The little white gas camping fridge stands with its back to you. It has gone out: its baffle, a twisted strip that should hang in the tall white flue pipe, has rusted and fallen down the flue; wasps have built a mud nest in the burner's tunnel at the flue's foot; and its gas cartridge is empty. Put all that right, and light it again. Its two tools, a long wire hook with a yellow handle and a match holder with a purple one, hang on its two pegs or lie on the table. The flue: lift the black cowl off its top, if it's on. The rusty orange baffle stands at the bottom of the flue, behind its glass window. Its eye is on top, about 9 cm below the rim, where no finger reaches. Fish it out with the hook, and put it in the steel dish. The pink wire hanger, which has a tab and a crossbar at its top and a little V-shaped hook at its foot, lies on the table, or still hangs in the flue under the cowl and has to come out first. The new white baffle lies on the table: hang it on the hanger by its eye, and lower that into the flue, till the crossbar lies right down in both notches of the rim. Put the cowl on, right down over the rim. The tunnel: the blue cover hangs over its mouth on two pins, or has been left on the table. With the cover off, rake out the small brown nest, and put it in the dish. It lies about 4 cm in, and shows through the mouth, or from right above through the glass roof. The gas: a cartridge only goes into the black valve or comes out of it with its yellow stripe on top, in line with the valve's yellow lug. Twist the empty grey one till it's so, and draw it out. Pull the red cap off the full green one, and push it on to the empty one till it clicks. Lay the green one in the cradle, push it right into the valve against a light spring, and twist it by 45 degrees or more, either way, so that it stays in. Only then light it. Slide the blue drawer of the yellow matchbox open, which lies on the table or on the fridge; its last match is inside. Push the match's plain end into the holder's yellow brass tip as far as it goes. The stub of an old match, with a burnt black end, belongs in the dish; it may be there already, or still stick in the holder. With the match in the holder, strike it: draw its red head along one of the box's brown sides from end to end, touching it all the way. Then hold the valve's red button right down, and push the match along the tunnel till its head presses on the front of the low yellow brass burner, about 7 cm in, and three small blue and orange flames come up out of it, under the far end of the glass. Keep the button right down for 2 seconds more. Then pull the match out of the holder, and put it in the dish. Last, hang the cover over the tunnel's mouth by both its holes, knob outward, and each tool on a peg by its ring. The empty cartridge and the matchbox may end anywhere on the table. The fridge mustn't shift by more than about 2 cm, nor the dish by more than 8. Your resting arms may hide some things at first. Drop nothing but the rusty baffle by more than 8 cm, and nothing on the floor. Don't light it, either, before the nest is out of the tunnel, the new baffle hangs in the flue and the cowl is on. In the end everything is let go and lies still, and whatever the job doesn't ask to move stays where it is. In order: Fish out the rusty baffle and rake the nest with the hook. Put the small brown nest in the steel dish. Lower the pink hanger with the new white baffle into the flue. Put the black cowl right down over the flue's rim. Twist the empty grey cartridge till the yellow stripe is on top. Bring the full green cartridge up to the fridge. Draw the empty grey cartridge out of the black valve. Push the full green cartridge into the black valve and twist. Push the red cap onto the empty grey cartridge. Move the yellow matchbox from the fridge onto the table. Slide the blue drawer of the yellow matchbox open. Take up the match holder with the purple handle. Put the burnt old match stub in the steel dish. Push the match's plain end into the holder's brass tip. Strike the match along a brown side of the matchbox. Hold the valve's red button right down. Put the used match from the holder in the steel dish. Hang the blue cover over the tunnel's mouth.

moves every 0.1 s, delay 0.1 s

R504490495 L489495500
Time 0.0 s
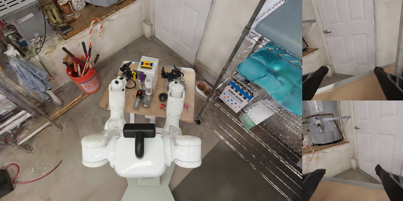C563 R533770465484516597599508514082e529757322 L469773468546517587587510452082e446753334

R508481490 L479490499
R515464481500500499500 L458480499
R520456474499500498500 L445474497
R523458478498500488500 L445468487497500505500
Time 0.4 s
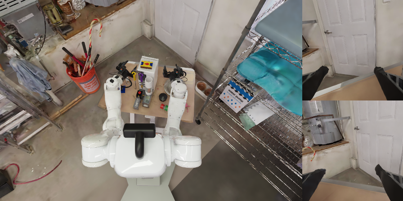C563 R536760460484518597599509515082e530758320 L459768467547517586587509451082e442753334

R521469484495499479500 L454464477494500509500
R521482492491498468500 L466460464491501513500
R522489499489498459500 L473462455488502516500
R524491504489498455500 L475459452488502517500
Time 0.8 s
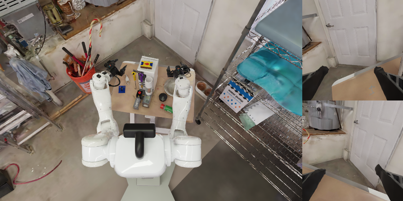C563 R542752454490534594596477519082e541758320 L444753456546534582584513447082e432755332

R527489505489498454500 L472458453488502517500
R528489503487496457500 L472461459489504519500
R530486502487495460500 L470462466490506520500
R533480497485493467500 L471470478491512521500
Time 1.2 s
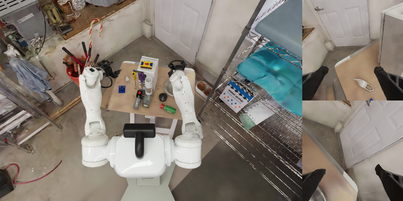C563 R546752454509553584565433536082e562748329 L438740437542559569575521437082e413749332

R532477491482491474500e537452525 L470474489492516522500
R535469486479490483500e529450522 L474484504491523521500e451425521
R526472479475488491500 L473486516492527521500
R526468474472488498500 L469485526494526520500
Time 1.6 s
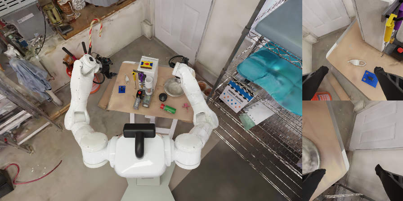C563 R555749446514575565534434568082e577729338 L435740432540581543541526412082e395727339

R526466471471488503500 L478481529495527517500
R528461472476494507500 L490479521495516511500
R530456472479500510500e520409495 L501475514497506507500e520451518
R522458476487509512500e515435489 L509484497498492502500
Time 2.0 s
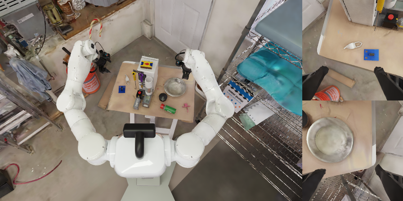C563 R559747431500596527522474594082e587702341 L427741439530593520506519402082e396701349

R511462479495517513500 L511489485499478497500
R499479477500526514500 L508498469499466493500
R494495473502533514500 L505505459498457490500e450482451
R501501472507538514500e524432442 L496506453498451490500e457420437
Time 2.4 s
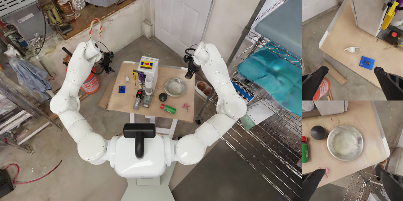C563 R560737421486597521552489584082e593686335 L434738433528592528539516409082e390697345

R500500482505525508500e508426459 L496497465499463493500e473418453
R495489483509538512500e508430452 L495490455498449490500e474428447
R497488479511547514500e514451448 L490495446495441488500e475442446
R500494471509555516500e518468444 L486504436492435487500e477453446
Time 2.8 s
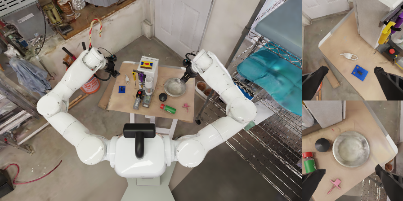C563 R554739418481594529568491573082e597677326 L441736429531587538558515420082e383686337

R506502466505553515500e517477449 L480513433488438489500e480461452
R510507462501549513500e514483455 L476518432485442491500e484467457
R513509463497540510500e511488465 L473521436483452495500e487474465
R513508468496529506500e508492474 L473520443484463498500e490481472
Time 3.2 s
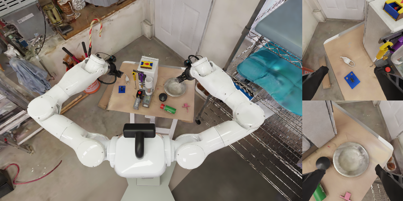C563 R552737416481588544588495547082e600670317 L444734424528582549582506443082e380678329

R509503479497517503500e505496484 L478514456487475500500e493488480
R500494495500504501500 L488503475494488501500e496494489
R499494502 L498495496
R500498501 L500498501
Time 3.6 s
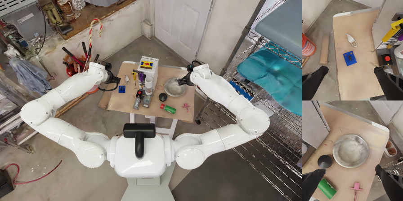C563 R554739409486589544596500529082e601669311 L438739411515588544594500467082e377674323

R500498501
hold
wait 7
R495506500506503501500 L491495500
R489512500512505502500 L482491500
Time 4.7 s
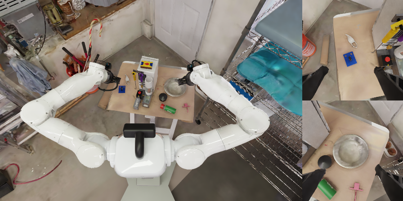C563 R554738410487587547596500528082e602669311 L437738411515588544594500467082e377674323

R478525495521508504495 L477487501
R472531495528512505495 L477487501
R463534485528510506491 L486491501
R459529484529508505493 L495496501e501492496
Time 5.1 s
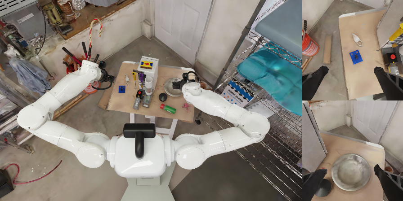C563 R546743412493563577599497512076e603676311 L429735411515588544594501467082e375676319

R449527479529504505488 Le504488498
R439528473530500505492e450535589 L502491503
R427531467525495505487e445558582 L502493503
R422532465520492507491e466606540
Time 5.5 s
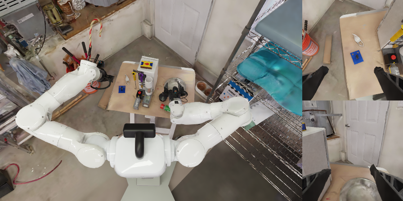C563 R532744410499521598600498502062e595684331 L428734411515588545594500467082e375673318

R422535467513490507488e481622503
R434536470510493506492e479614489 Le504488499
R433539477506496504489e465600491 Le505486499
R430541482502497502493e453583495 L501492502
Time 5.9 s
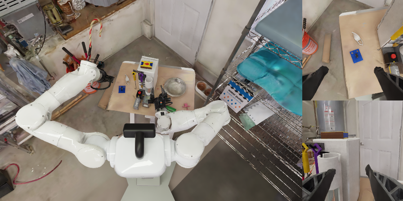C563 R509746405487499599599502513048e586710340 L428736411516589543595499468082e375672318

R432536494498500501491 L501495502
R437521508499504500494
R443508522500510500492e431545494 Le505489499
R448505528499514499495 Le506487499
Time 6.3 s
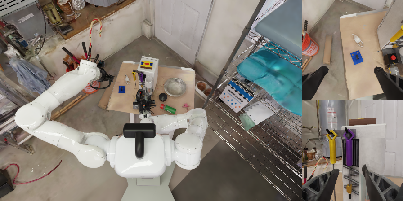C563 R483756408493495600600501507036e563737341 L428735411516588544595500467082e376670317

R460506520498512499500 L501493502
R469502512498507500500e452518487 L501495502
R484502504499503501500e477512489
R493506497 Le503494500
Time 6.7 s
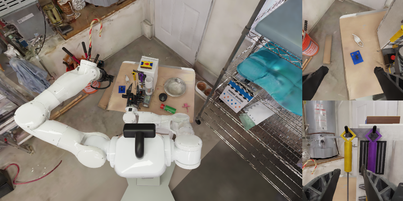C563 R470756417508495600600499492032e542746338 L428734411515588545594500467082e377667317

R497504497 Le503495500
R499502498 L501496501
R500501498 L501497501
R500501498 L500499500
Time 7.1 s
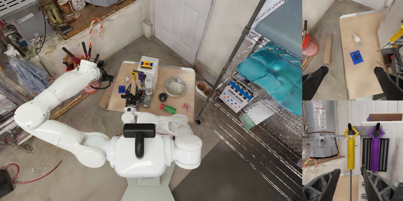C563 R469757417508496600600499492032e540747337 L428734411515588544594500467082e378666317

R500501498
R500501499
R500501499
R499501499
R499501499
R500501499
hold
R500501508
R501501517
R503499525e496506494
R502497527e494508491
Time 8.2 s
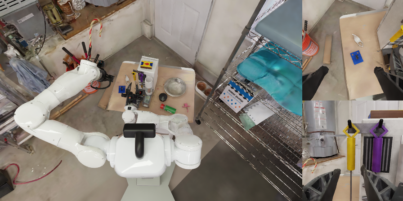C563 R470757422508496600600500492032e539747337 L428734411515588544594500467082e378666317

R501505517
R500505510
R499501505499500500468
R500499503499500500468e498504496
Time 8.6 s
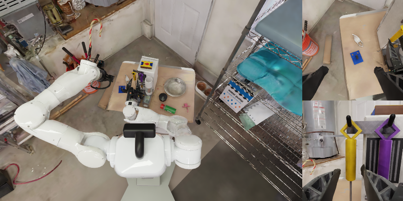C563 R470757428508496600600499492026e538749336 L428734411515588544594500467082e378666317

R499499501500500500482e498504495
R498502498500500500485
R498502498500500500485
R499501499500500500485
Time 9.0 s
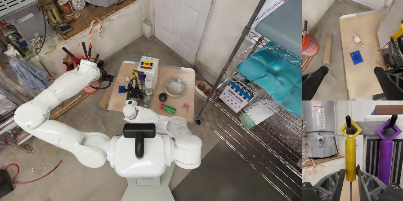C563 R470757429508496600600499492016e537749335 L428734411515588544594500467082e378666317

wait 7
R499495497505499499490
R498491494509499498490
R498492488506500498490
R497492483e498512484 Le506489499
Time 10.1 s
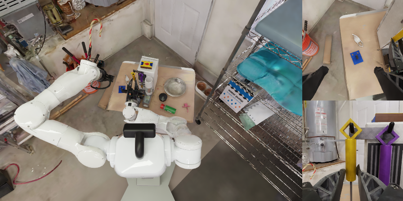C563 R469755427507490599600498493016e537749334 L428734411515588545594500467082e378666317

R490490476501492500490e512515479 Le507487499
R485492470502485501490 L502495502
R487491466502477495490 L502497501
R488487463503470490490
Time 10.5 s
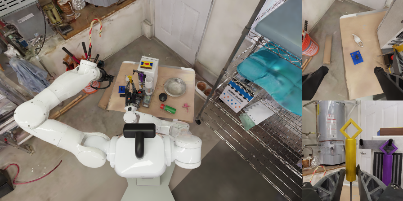C563 R463750416492486599600497508016e544753329 L428734411515588545594500467082e380662316

R498486460504471481490e572481498 Le506490500
R507488460506475473490e570472499 Le508488500
R511493455508477469490 L508503497500504501500
R514495455511478468490 L514510493499508501500
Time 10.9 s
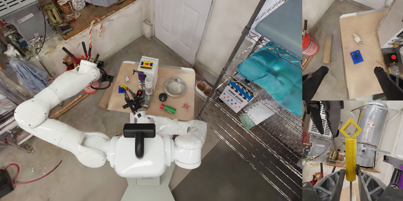C563 R458746398449491585583469547016e569745328 L429735411516588544594500467082e381660316

R517500456512477469490 L524527484498516502500
R519504457513476470490 L532539477497521502500
R521513458513476471490 L537547472495523502500e506504518
R521518459512475473490e536456483 L537547472495524502500e511502523
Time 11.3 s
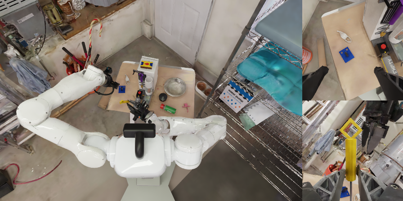C563 R461750375421509560540433563016e589727327 L439744405523589539584502445082e381662320

R520526461510474474490e527464483 L537547472495524504500
R521535463508474474490 L537547471495524504500
R520542469508475475490 L537548470494524503500
R519543475509476475490 L536548470494524503500
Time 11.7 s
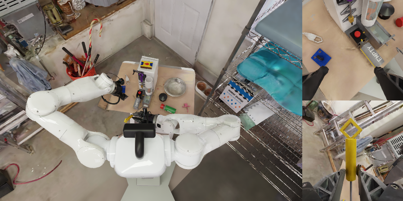C563 R467764356411536528486421560016e598714323 L454761395531591526560503420082e387663329

R519549490514479476490 L531543474495521504500
R517549501520479478490 L527537477496518503500e519514528
R514541509520484483490 L518526483497512502500e512513519
R509529514519488489490e493506508 L510519487497507501500
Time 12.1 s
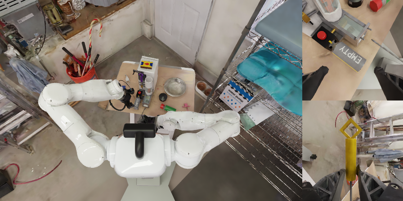C563 R475784351422561512445423532016e597711327 L465774387533593514537501407082e394666340

R504514510511494495490e497506501 L506509493498504501500
R501505501 L503504497
L501502499
hold
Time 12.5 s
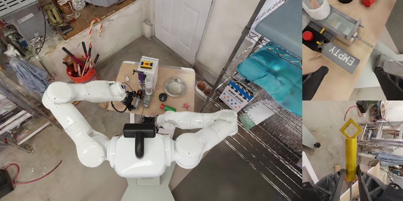C563 R477790354426565515437424518016e595712328 L467778385532594511532500405082e396668343

L500501498
L500501498
L500501498
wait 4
R501501505499500498490
R503502510498500495490
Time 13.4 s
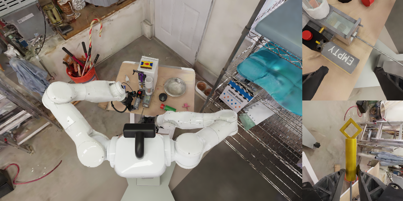C563 R477790354426566514437425518016e595712328 L467778385532594511532500405082e396668343

R503500518499500497490
R504498524
R506499527
R506499527
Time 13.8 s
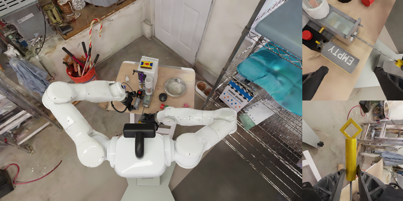C563 R479790360428568513434427520016e594711330 L467778385532594510532500405082e396668343

R504499524
R504499522
R502499517
R502499514
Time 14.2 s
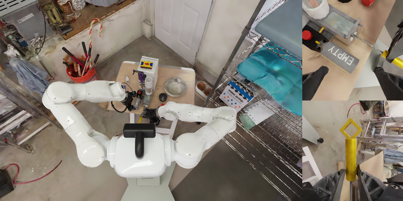C563 R481790369428568513434427520016e594710332 L467778385532594510532500405082e396668343

R500499507
R500499504
R499498501
R499498501
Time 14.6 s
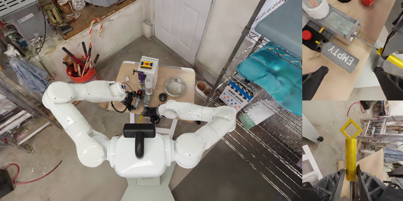C563 R481790371428568514434427519016e593710332 L467778385532594510532500405082e396668343

R499499501
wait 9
R500503500
R500506500
R501508499
R501509498
R499506493
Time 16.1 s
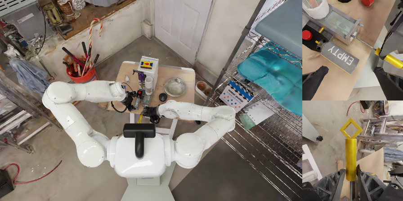C563 R481792372428568514435427519016e593710333 L467778385532594510532500405082e396668343

R497504487
R497503483
R497502482
R498502482
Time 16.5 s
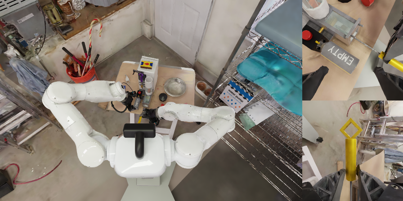C563 R480792368428568514435427519016e593711332 L467778385532594510532500405082e396668343

R497501482
R498502484
R498502485
R499502486
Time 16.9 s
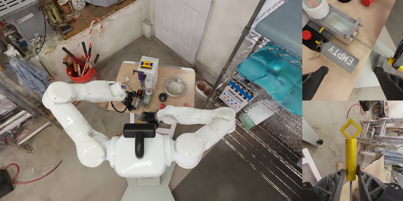C563 R478792362428568514435427519016e593712331 L467778385532594510532500405082e396668343

R498501487
R499502488
R499502488
R499503488
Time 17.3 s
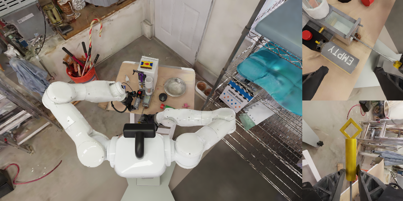C563 R477793358428568514435427519016e594712331 L467778385532594510532500405082e396668343

R498504489
R499504493
R500502495
R500501497
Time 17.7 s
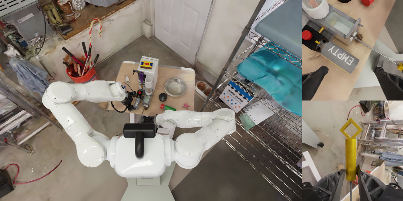C563 R477793356428568514435427519016e594713330 L467778385532594510532500405082e396668343

R500501498
R501501498
R501501498
R500501498
R500501498
R500501498
R500501498
R500501498
R500501498
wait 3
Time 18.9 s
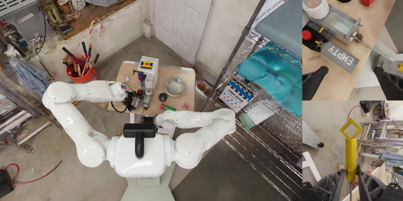C563 R477794355428568514435427519016e594713330 L467778385532594510532500405082e396668342

hold
R500491500 L501493505502500496500
R500483500 L501486510503500493500
R498470496 L498470520505499486500
R498464490 L498457529508498481500
R500455502497503506490 L496451534509497479500
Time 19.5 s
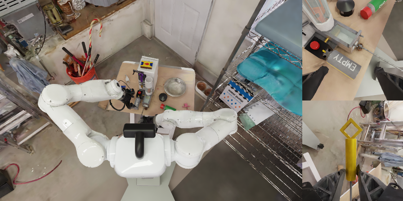C563 R476786352428569513434427520016e596710329 L468771389545588513530499405082e391669338

R505450519492506511490 L496451533509497478500e471518474
R512448535490510513490 L495459529507497481500e477519480
R515448540488512515490 L493469523505497484500
R518448543488513515490 L495481515503498490500
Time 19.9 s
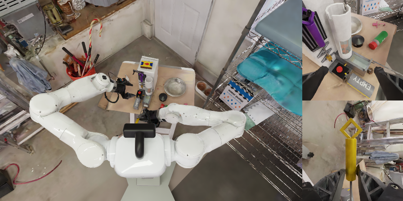C563 R477767357419558510449422535016e601704323 L468753400568570523532500405082e382673330

R519448543487514515490 L497488510502499494500
R518447542486515515490e509494481 L499494504501500497500
R518447541485516515490e507496484 L498498502
R519452537483517516490
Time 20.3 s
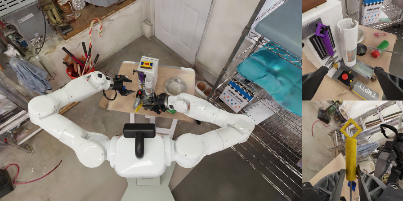C563 R483745373410541516476423559016e604700316 L468748403572564525532500405082e380675328

R519452537483517516490
R519449540483518515490
R518448540482518515490
R517447541480518517490
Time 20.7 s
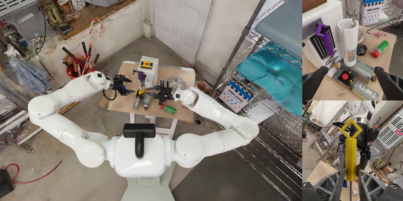C563 R489725387408526530509440580016e606698312 L468748403573564525532500405082e380675328

R516448542478519517490
R515452546477519520490
R512454548477519524490
R506477548484516525490
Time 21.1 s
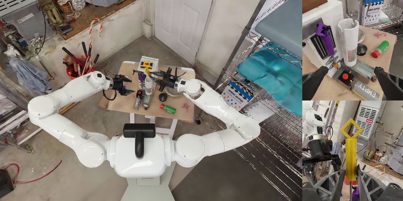C563 R496706404413514548544477587016e606697313 L467748403573564525532500405082e380676328

R500494544493512525490e488524522
R498509525495506515490e492521515
R498512508496502505490
R500503501
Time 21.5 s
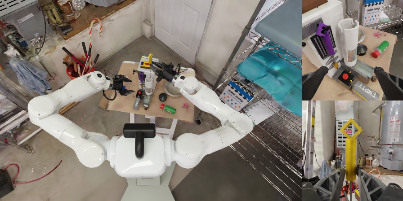C563 R497703417419497559559500581016e603702319 L467748403573564525533500405082e380676328

R501498502
R501498501
R501498501
R501498501
R501498501
R501498501
R501498501
R501498501
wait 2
R502506501500499500490
R502513502501498500490
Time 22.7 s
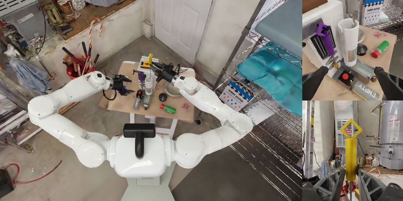C563 R497703418419497559559500581016e603703319 L467748403573564525533500405082e380676328

R502529502
R500540501
R499546499
R499545499
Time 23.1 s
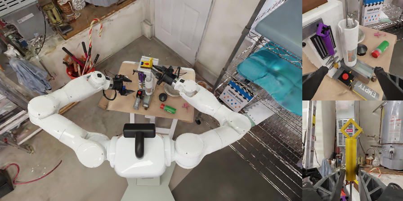C563 R497713418419496558558499581016e602705320 L467748403573564525533500405082e380676328

R499540500
R499535500
R499528499
R499525499
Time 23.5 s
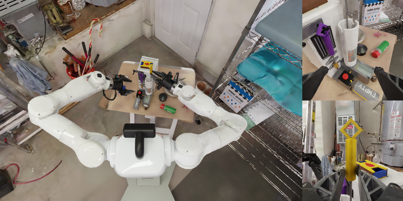C563 R498727418419496558558499581016e600710321 L467748403573564525533500405082e380676328

R499520499e496512500
R499518499e497512500
R499513499
R499507499
